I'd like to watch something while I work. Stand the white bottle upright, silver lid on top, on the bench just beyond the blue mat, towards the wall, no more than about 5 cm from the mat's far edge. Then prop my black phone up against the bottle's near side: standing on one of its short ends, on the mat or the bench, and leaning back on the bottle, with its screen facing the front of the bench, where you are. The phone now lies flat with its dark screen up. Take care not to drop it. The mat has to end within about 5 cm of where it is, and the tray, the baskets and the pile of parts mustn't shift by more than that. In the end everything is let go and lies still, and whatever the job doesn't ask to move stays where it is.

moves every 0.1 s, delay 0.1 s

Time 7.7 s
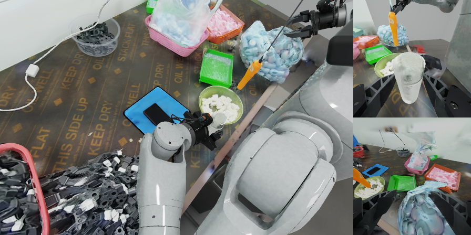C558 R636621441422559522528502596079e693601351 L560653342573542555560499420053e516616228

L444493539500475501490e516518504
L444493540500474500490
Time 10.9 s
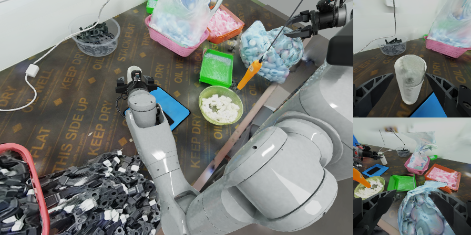C558 R636621441422559522528502596079e693601351 L486666394480542589598499522076e532644264

hold
hold
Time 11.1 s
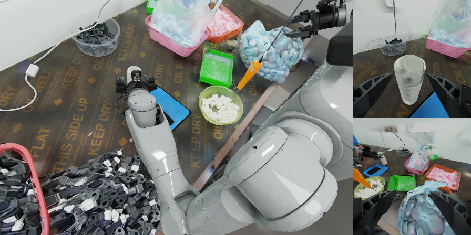C558 R636621441422559522528502596079e693601351 L486666394480542589598499522078e532644264

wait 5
L501496491
L503491482
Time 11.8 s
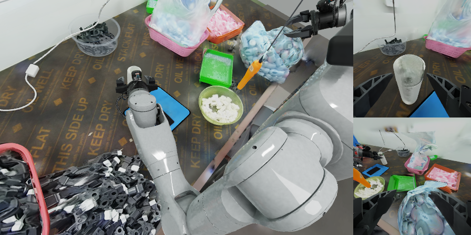C558 R636621441422559522528502596079e693601351 L486666393480542589598499522078e533644263

L506487468494504508500
L511486459488509516500
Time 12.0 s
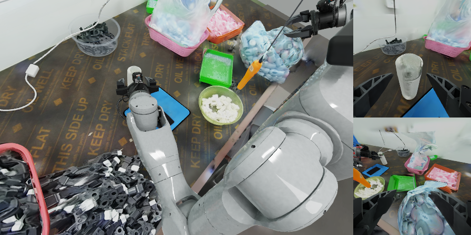C558 R636621441422559522528502596079e693601351 L487664389480543588598502521078e533643259

L514491469482516525500
L517500482477521530500
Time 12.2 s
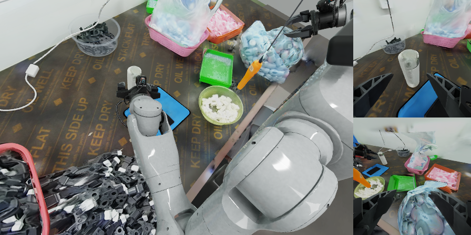C558 R636621441422559522528502596079e693601351 L489662381480550584598517512078e528639252

L517504489476525530500
L518505491476527528500
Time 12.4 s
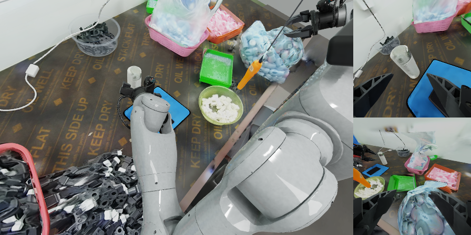C558 R636621441422559522528502596079e693601351 L493663377482560578592539492078e517633249

L516506491477528527500
L517506491477530525500
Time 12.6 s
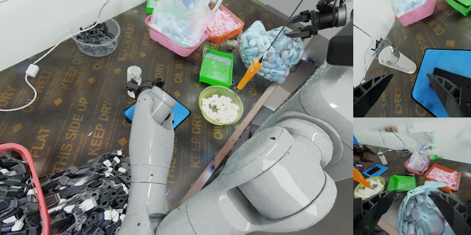C558 R636621441422559522528502596079e693601351 L496665375483570570579552467078e506625251

L516508490477532523500
L515507491478534522500e475477528
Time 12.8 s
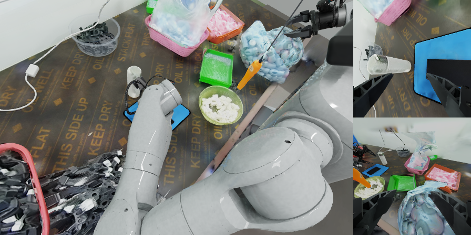C558 R636621441422559522528502596079e693601351 L500667373485578560559556442078e498618255

L512508490478535520500e483483529
L514508491478535516500
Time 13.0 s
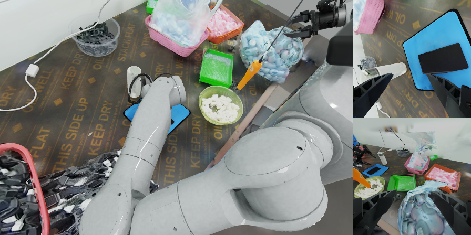C558 R636621441422559522528502596079e693601351 L504669370487586550532552421078e493614261

L512508491479536514500
L512508491480537512500
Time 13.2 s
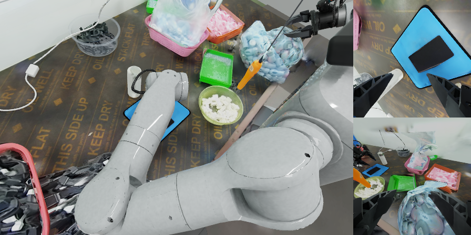C558 R636621441422559522528502596079e693601351 L507671368489592539504539408078e490611267

L511509490480538510500
L511509490480539508500
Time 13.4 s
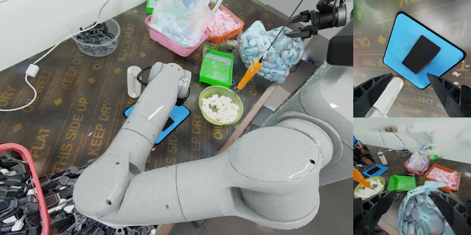C558 R636621441422559522528502596079e693601351 L510673365492596527475525406078e489609273

L516512486482536505500
L520515482484533503500e496486524
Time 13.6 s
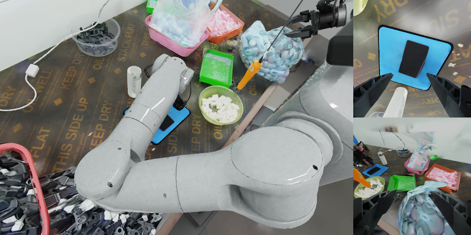C558 R636621441422559522528502596079e693601351 L513675363493598516448510415078e488607279

L519515481490519501500e495487513
L514512484497506501500
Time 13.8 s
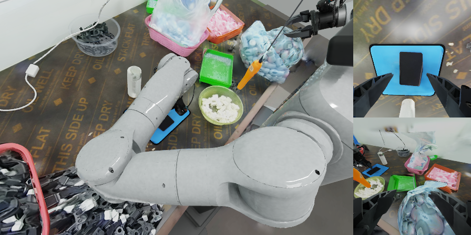C558 R636621441422559522528502596079e693601351 L518678359494600507432502427078e488605283

L509507490
L503503496e499497500
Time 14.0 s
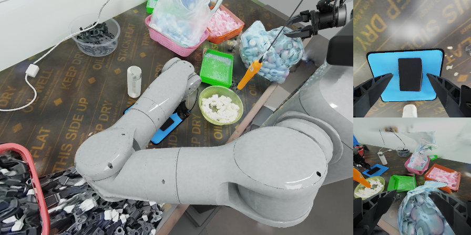C558 R636621441422559522528502596079e693601351 L520680357494600506429500429078e487604283

Le498495502
L498499499
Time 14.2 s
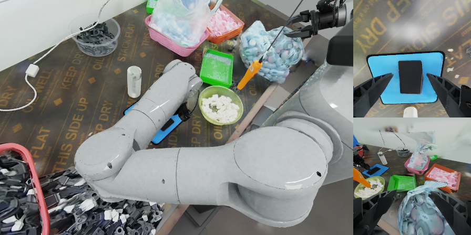C558 R636621441422559522528502596079e693601351 L521681356494600506429500429078e487604283

hold
hold
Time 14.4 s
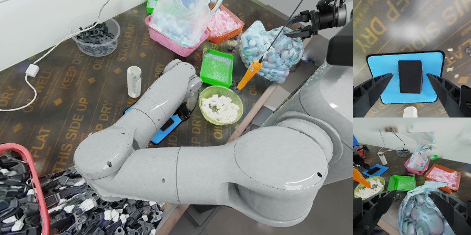C558 R636621441422559522528502596079e693601351 L521681356494600506429500429078e487604283

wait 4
L501508500
L502515500
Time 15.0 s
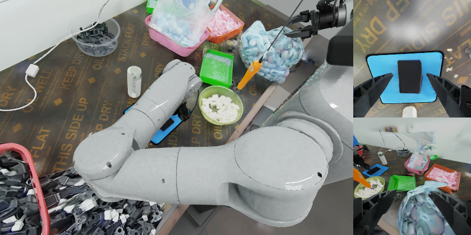C558 R636621441422559522528502596079e693601351 L521681356494600506429500429078e487604283

L503519499
L502519500e500497508
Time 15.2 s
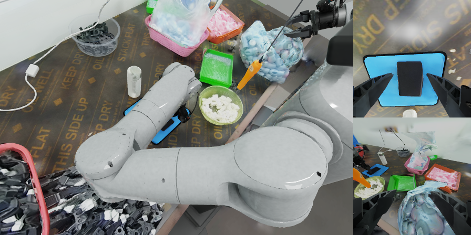C558 R636621441422559522528502596079e693601351 L521684356494600506430500429078e487604284

L501516500e499493509
L498511500
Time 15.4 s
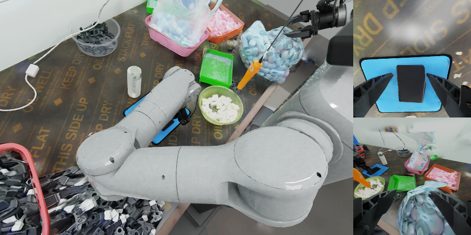C558 R636621441422559522528502596079e693601351 L522688356495600506430501429078e487604285

L499506500
L500502501
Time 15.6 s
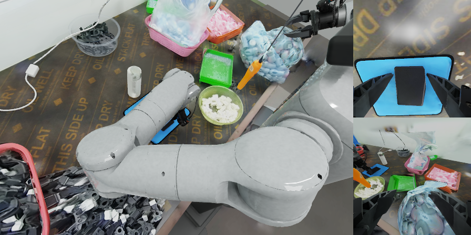C558 R636621441422559522528502596079e693601351 L521690356494600506430500429078e487604285

hold
hold
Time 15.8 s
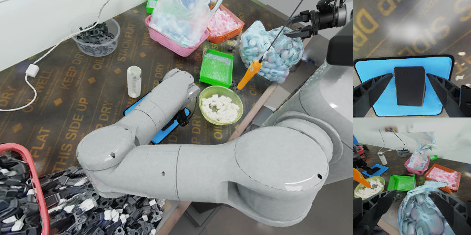C558 R636621441422559522528502596079e693601351 L521690356494600506430500429078e487604285

hold
L500501501500500501460
L500501500500500501460
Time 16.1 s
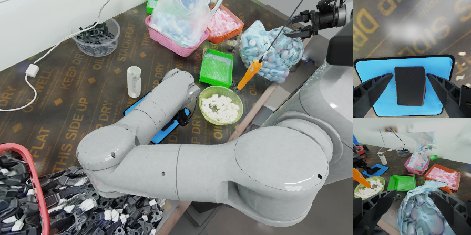C558 R636621441422559522528502596079e693601351 L521690356494600506430500429075e487604286

L500501500500500500460
L500501500500500500460
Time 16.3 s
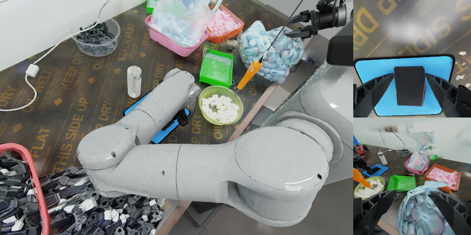C558 R636621441422559522528502596079e693601351 L521690356494600506430500429071e487604286

L500501499500500500460
hold
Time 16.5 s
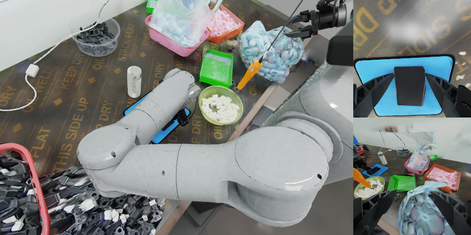C558 R636621441422559522528502596079e693601351 L521690356494600506430500429071e487604286

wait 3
L500491500
L500481500
L499473502
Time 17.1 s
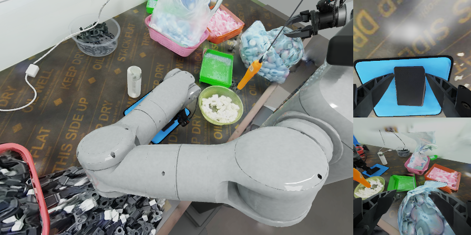C558 R636621441422559522528502596079e693601351 L522689355494600505430500429071e487603286

L498471504
L499481504e495484504
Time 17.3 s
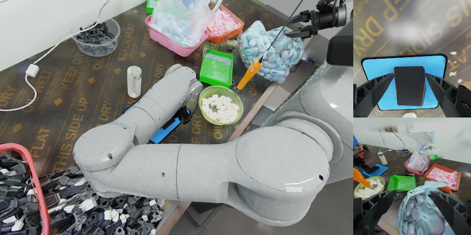C558 R636621441422559522528502596079e693601351 L522684355494600505430499429071e486601285

L499491504e497488504
L499497501
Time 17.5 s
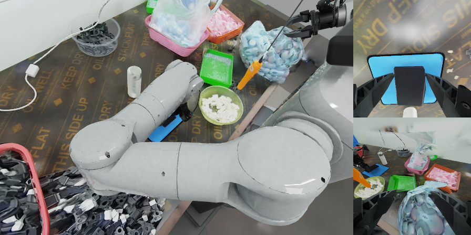C558 R636621441422559522528502596079e693601351 L521681356494600506430500429071e485599286

L501498501
L501498501
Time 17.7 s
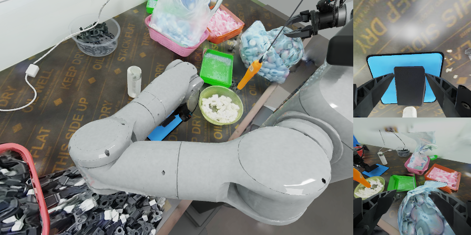C558 R636621441422559522528502596079e693601351 L521680356494600506430500429071e485598286

L500498501
L500498502
L500498502
L500498502
L500498502
L500498502
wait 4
L499498502503494497490
L497496504506489494490
L494493506512478489490
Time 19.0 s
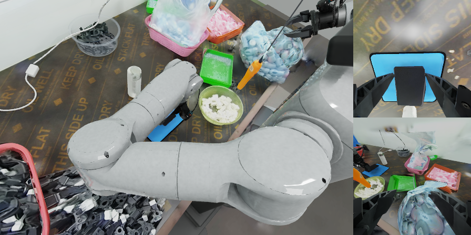C558 R636621441422559522528502596079e693601351 L521680357496600509434504425071e485598284

L493490508517470484490
L491488508519466482490
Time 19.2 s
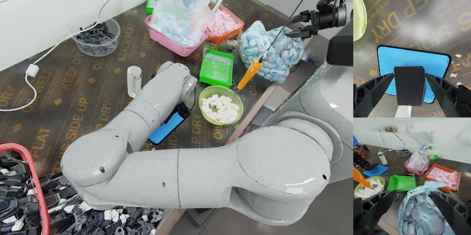C558 R636621441422559522528502596079e693601351 L520678359503598519449518416071e484598277

L491487508519466482490
L492487507519466482490
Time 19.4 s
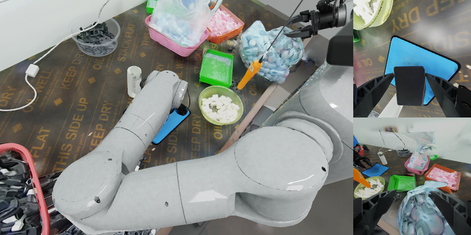C558 R636621441422559522528502596079e693601351 L518675362509593535475536410071e485598266

L491487507519466482490
L492488506519466482490
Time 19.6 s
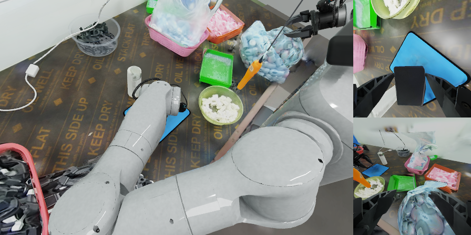C558 R636621441422559522528502596079e693601351 L516672364510585551504551414071e487599257

L492489506519466482490
L492489506519466481490e517515473
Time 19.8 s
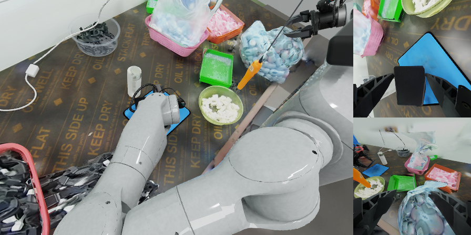C558 R636621441422559522528502596079e693601351 L514669367506575565532561427071e489600250

L492490506518466481490e519522479
L492491506518465481490
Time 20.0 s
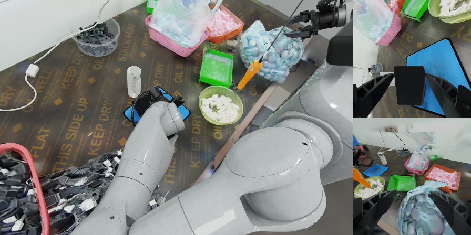C558 R636621441422559522528502596079e693601351 L512666369498565576556564448071e493603245

L494491507519466481490
L494492508519467481490
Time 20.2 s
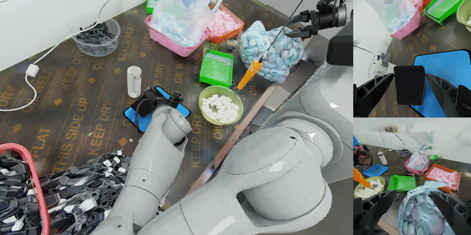C558 R636621441422559522528502596079e693601351 L509663371485554583575561474071e497609243

L493493509519466481490
L490496511520466481490e549556510
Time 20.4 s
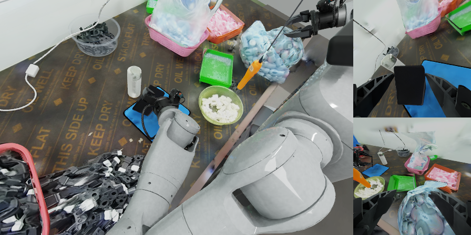C558 R636621441422559522528502596079e693601351 L507661373470545584586551503071e503617244

L489499511520466481490e559557516
L487505509518466481490
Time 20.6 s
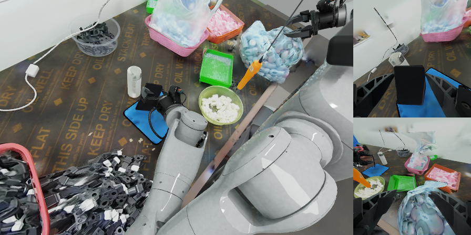C558 R636621441422559522528502596079e693601351 L504659376455537581587537531071e513628247

L488507510518467482490
L491508508514476486490
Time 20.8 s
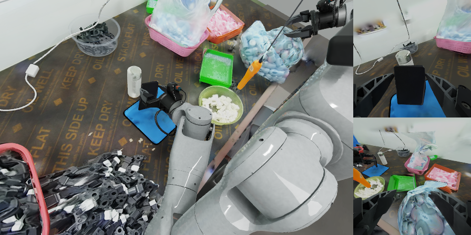C558 R636621441422559522528502596079e693601351 L501659378440533573580520556071e524638252

L494509506508484490490
L495505502503492496490
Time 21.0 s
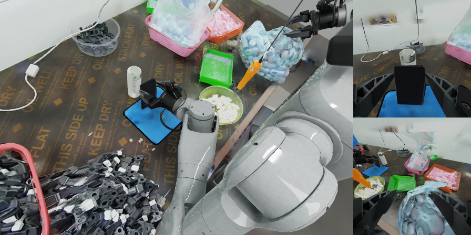C558 R636621441422559522528502596079e693601351 L500661380433533566572507569071e532643258

hold
hold
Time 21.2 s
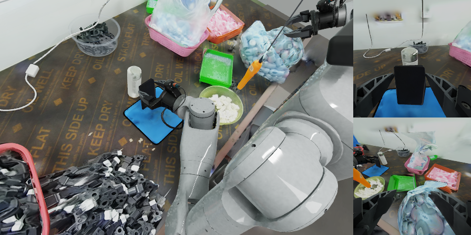C558 R636621441422559522528502596079e693601351 L499662380431533564569504572071e535644260

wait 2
L494501505
L489503510
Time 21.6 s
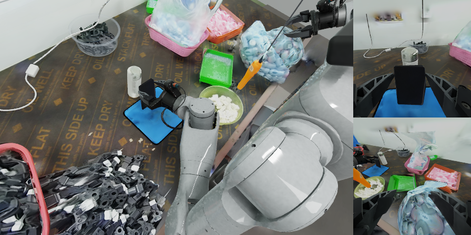C558 R636621441422559522528502596079e693601351 L499662380431533564569504572071e534644260

L487504511
L488505511
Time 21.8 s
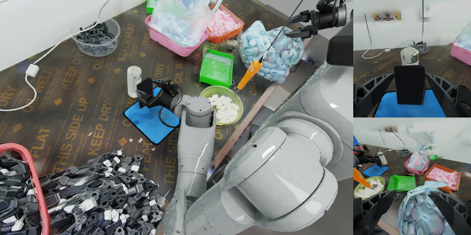C558 R636621441422559522528502596079e693601351 L496663382431533564569505572071e534644262

L491506509
L493505507
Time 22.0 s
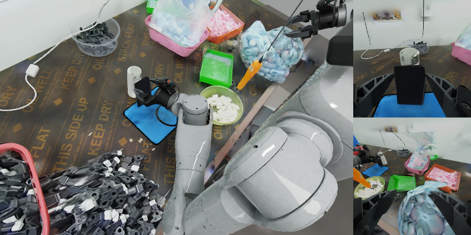C558 R636621441422559522528502596079e693601351 L494664384431533564569505572071e533644263

L497503504
L499501502
